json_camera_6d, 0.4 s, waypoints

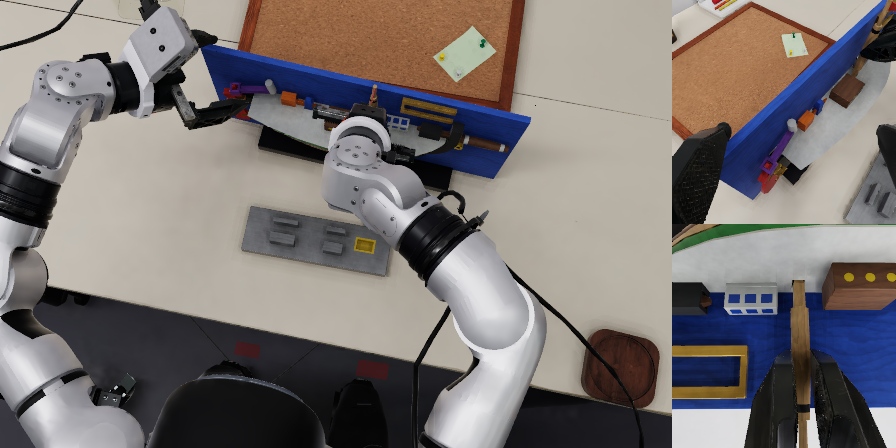R 41 -130 826, 15 -48 86, -98 -21 6, 10. L -123 -165 775, 77 -25 59, 46 86 -24, 81. Camera 940, 0 -26 -96
{"right": {"position": [0.041, -0.130, 0.826], "rotation": [-0.155, 0.850, 0.503, -0.976, -0.211, 0.056], "gripper": 0.010}, "left": {"position": [-0.123, -0.165, 0.775], "rotation": [0.444, -0.452, -0.774, 0.460, 0.856, -0.236], "gripper": 0.081}}

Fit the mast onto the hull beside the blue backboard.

{"right": {"position": [0.040, -0.128, 0.833], "rotation": [-0.154, 0.851, 0.503, -0.977, -0.208, 0.054], "gripper": 0.000}, "left": {"position": [-0.123, -0.165, 0.775], "rotation": [0.444, -0.453, -0.773, 0.462, 0.855, -0.236], "gripper": 0.082}}
